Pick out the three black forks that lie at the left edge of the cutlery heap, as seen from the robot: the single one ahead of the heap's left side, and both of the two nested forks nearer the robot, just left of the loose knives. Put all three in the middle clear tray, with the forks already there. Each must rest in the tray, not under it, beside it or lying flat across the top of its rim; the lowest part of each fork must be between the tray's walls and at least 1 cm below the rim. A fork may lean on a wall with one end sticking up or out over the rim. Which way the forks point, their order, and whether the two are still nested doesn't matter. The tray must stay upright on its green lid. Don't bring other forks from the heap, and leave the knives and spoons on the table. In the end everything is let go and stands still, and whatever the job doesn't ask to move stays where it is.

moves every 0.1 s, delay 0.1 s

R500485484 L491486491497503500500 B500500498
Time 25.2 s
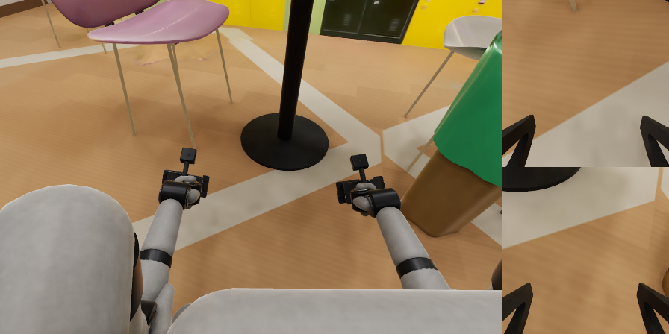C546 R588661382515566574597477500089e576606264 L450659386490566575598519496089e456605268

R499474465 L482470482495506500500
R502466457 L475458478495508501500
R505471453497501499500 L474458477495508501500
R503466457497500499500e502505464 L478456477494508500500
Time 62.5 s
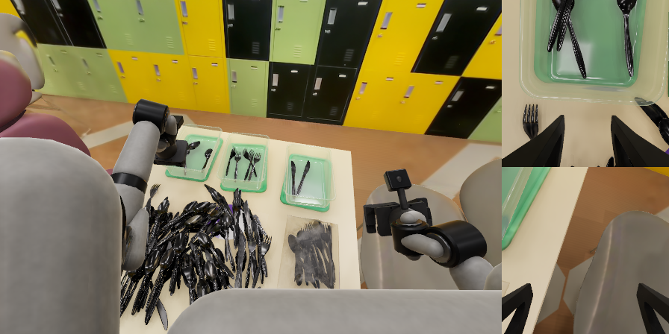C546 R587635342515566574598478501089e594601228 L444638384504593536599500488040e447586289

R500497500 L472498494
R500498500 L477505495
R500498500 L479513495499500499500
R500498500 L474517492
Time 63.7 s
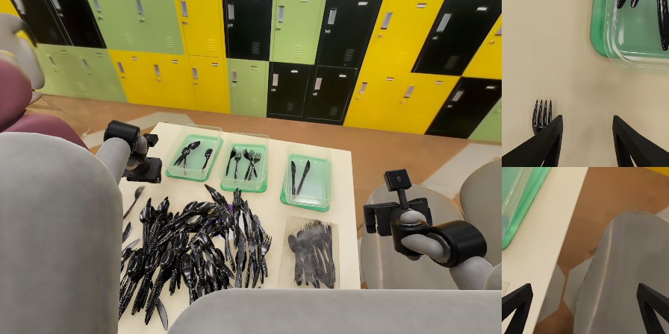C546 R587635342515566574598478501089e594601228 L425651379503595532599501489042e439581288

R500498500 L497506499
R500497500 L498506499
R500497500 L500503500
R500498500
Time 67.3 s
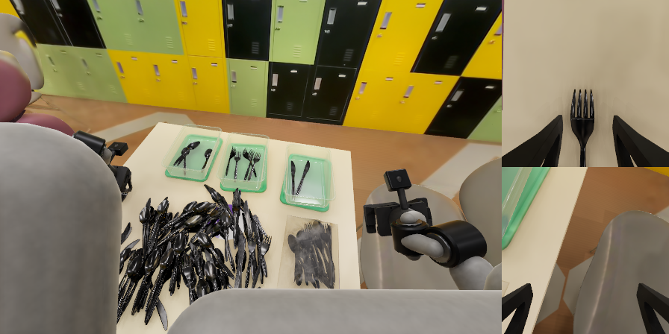C546 R588635342515566574598478501089e594601228 L402655374503595530599500488042e434573289

R500498500 L499497500
R500498500 L499497499
R500498500 L498497499
R500498500 L499496501
R500498500 L500498500
R500498500
R500497500
R500497500 L501498500
R500498500
L500498500
R500498500 L500498500
R500498500 L500498500
R500498500 L500498500
R500497500 L500498500
R500498500 L499501499
R500498500 L499504498
R500498500 L499508497
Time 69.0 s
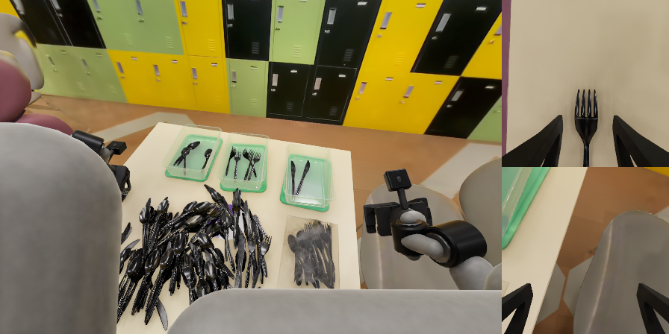C546 R588635342515566574598478501089e594601228 L401654374503595531599501489042e434573289

R499498500 L500508499
R500498500 L501508499
R500497500 L501507500
R499498500 L502503503
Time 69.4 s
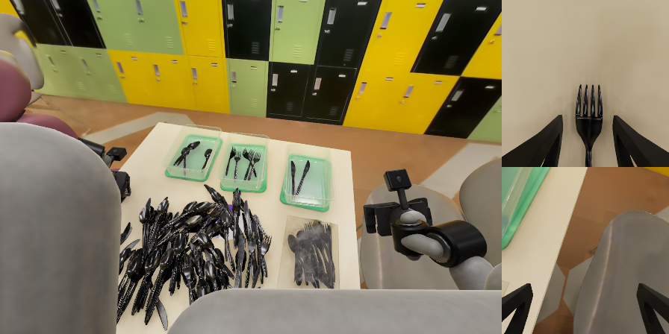C546 R588635342515566574598478501089e594601228 L401659372503595530599501489042e435574290

R500498500 L502502502
R500498500 L502502501
R500497500 L502501501
R500498500 L502500501
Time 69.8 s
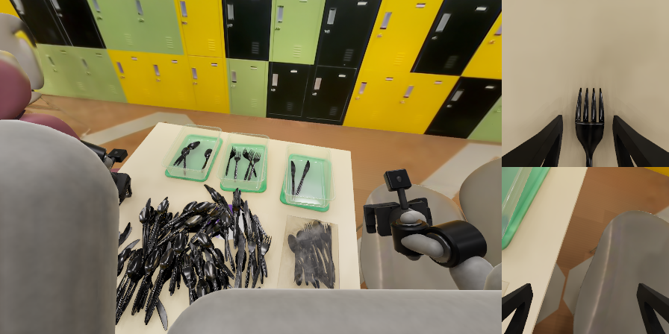C546 R588635342515566574598478501089e594601228 L401661373503595531599501489042e437574291

R500498500 L502499502
R500498500 L501498502500500500495e504495505
R500498500 L501498501500500500495
R500498500 L501498501500500500490
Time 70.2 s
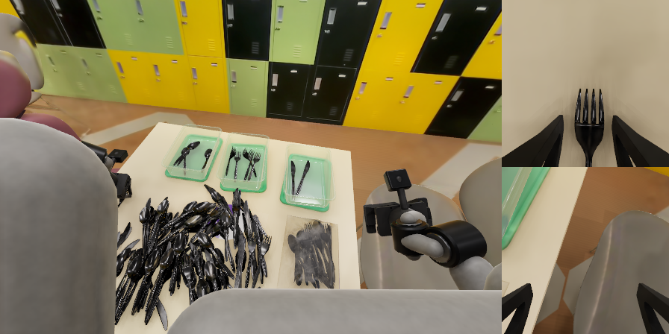C546 R588635342515566574598478501089e594601228 L401661373503595530599500490039e437573292

R500497500 L501498501500500500490
R500497500 L501498501500500500490
R500498500 L501498500500500500491
R500498500 L500498500500500500494
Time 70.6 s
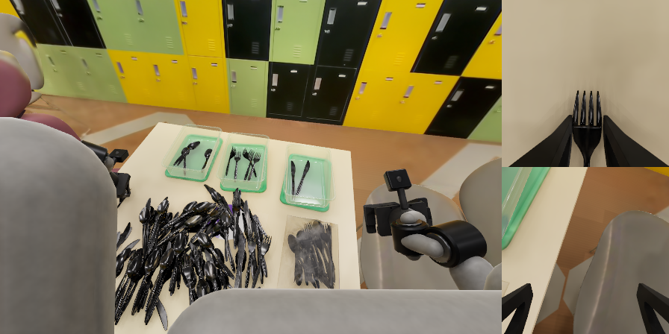C546 R588635342515566574598478501089e594601228 L401661373503595530599500490024e438573292

R500498500 L499498499
R500497500 L500497500
R500498500 L500498500
R500498500 L500495500500500500495
R500498500 L500492500500500500505
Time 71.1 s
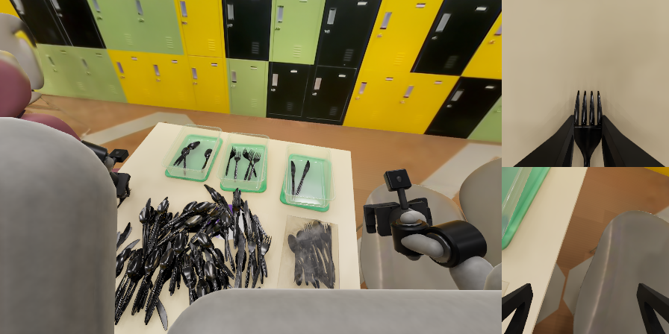C546 R588635342515566574598478501089e594601228 L401661373503595531599500489022e437573292

R500498500 L499485500
R500497500 L497481498
R500497500 L496475497
R500498500 L496472497
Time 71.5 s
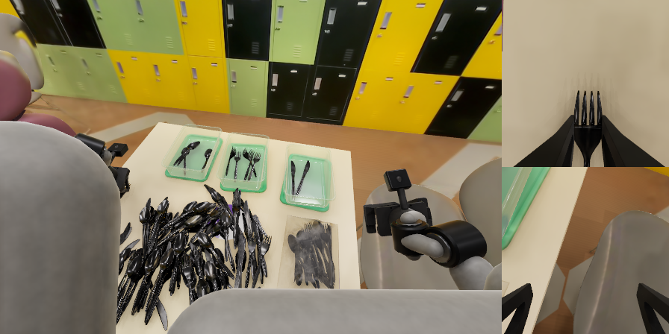C546 R588635342515566574598478501089e594601228 L402655374503595531599500489022e434573289

L496468497
R500498500 L497467497
R500498500 L497479497
R500497500 L498493497
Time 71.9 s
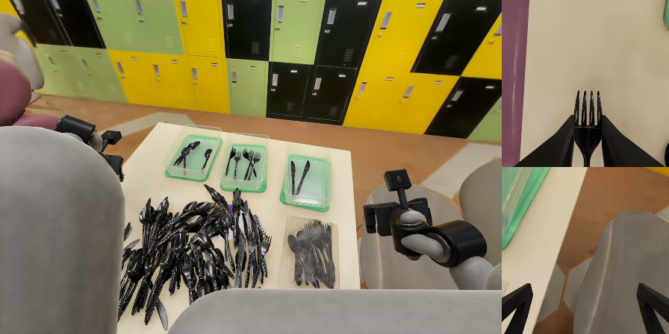C546 R588635342515566574598478501089e594601228 L402643375503595532599501489022e429571285

R500497500 L500500497
R500498500 L500500497
L501499498
R500498500 L500499498
R500498500 L500499498
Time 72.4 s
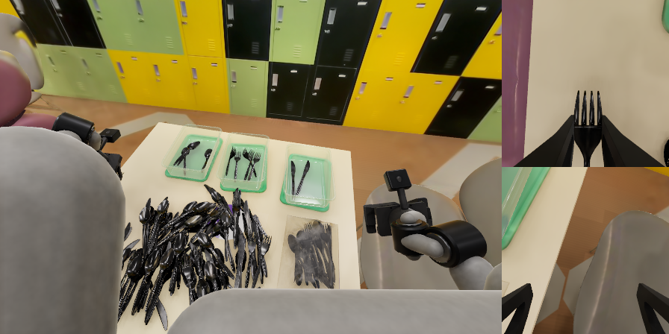C546 R588635342515566574598478501089e594601228 L401643374503595532599501489022e428571285

R500497500 L500498499
R500497500 L499498499
R500498500 L499498499
R501498500 L499497500
R500498500 L500498500
R500498500 L500498500
R500497500 L500498500
R500498500 L513492505502500499500
R500498500 L526486510504501499500
R500498500 L534482515505501499500
R500498500 L521488509503500500500
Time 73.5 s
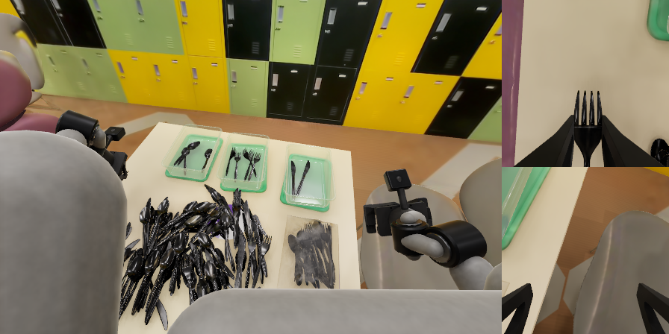C546 R588635342515566574598478501089e594601228 L407640375503594533599501489022e428573284

R500497500 L524490509503501499500
R500497500 L529489510504500499500
R500498500 L537484515506501498500
L525490510504501498500
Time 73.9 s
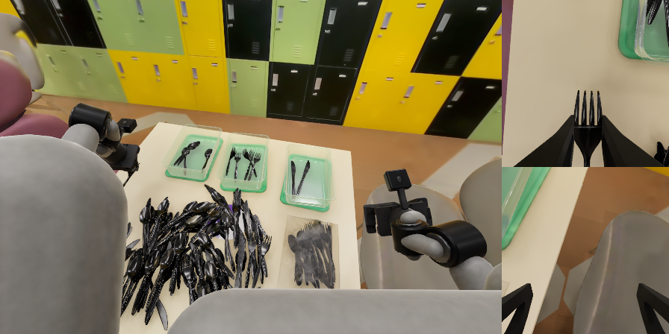C546 R588635342515566574598478501089e594601228 L416636379503592538599502489022e430576283

R500498500 L524494509503501498500
R500497500 L529493511503500499500
R500497500 L539490515505501498500
R500498500 L526492511504501499500
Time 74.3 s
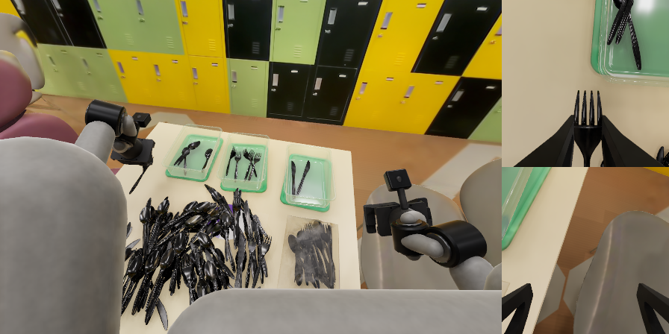C546 R588635342515566574598478501089e594601227 L427633383504591542599501488022e434580284

L523495509503500499500
R500498500 L528497511503499499500
R500498500 L540496515504501498500e517505508
R500498500 L526496510503501499500e509500505
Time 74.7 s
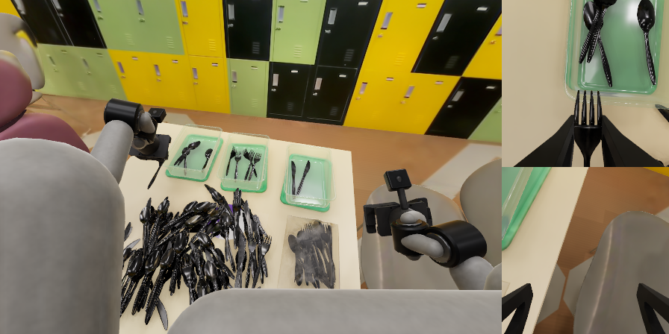C546 R588635342515566574598478501089e594601228 L437633387505589546599500488022e440584286

R500497500 L525495510503501499500
R500497500 L528493515505500500500
R500498500 L539493518506500499500
R501498500 L527495512504501499500
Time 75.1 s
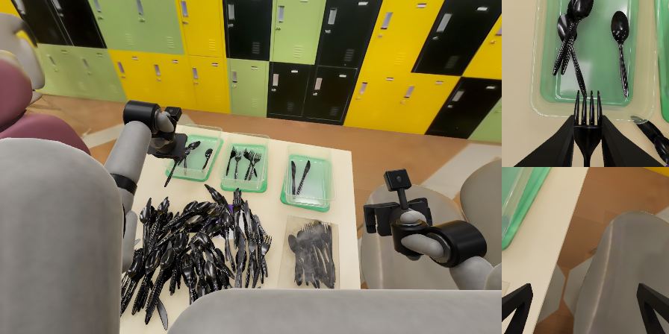C546 R588635342515566574598478501089e594601227 L448633390506587549599500488022e445586288

R500498500 L524495512504501499500
R500498500 L527495514504500500500
R500498500 L537495516505500499500
R500498500 L527496511503501499500
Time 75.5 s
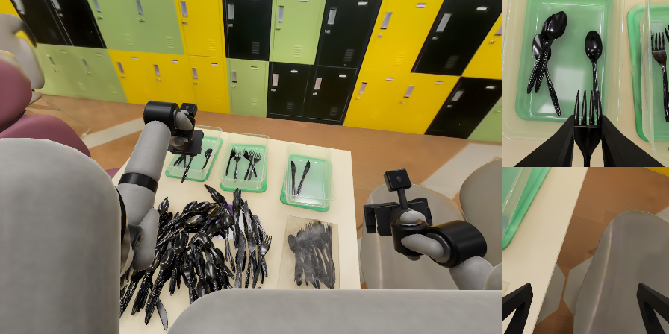C546 R587635342515566574598478501089e594601227 L459632395507585553599500487022e452588290

R500497500 L524495511504500500500
R500497500 L526496514504499501500
R500498500 L537495516505500499500
L526496510503501499500
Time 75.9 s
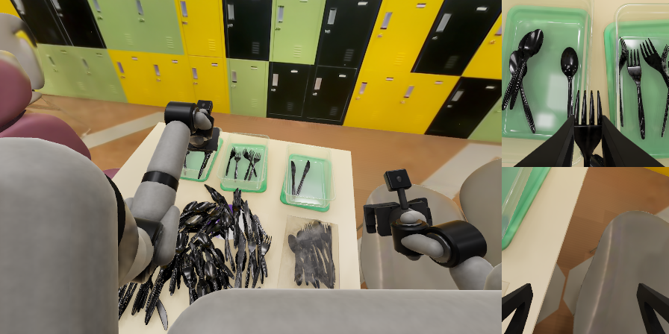C546 R587635342515566574598478501089e594601227 L470632399507582556599500487022e459589293

R500498500 L523494511504500499500
R500498500 L527495514504500500500
R500497500 L537495516504500499500
R500498500 L527493512504501499500
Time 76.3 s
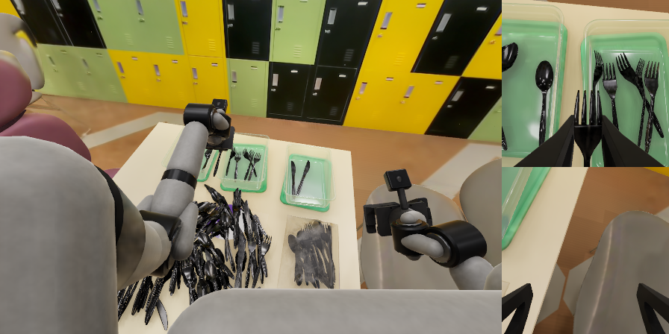C546 R587635342515566574598478501089e594601227 L481632402509580559599500486022e465588295

R500498500 L525495512504500500500e523497504
R500498500 L527500513504500500500e528496505
R500497500 L535500512504501498500
R500498500 L526512508503501498500
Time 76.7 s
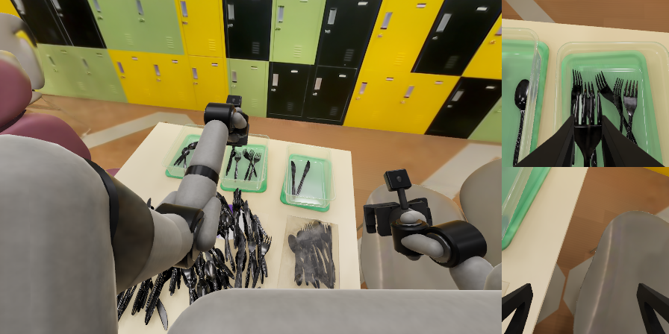C546 R587635342515566574598478501089e594601227 L491632407508577563599501486022e474587297

R500498500 L515520506
R500497500 L509520503
R500498500 L505513503
R500498500 L502508505
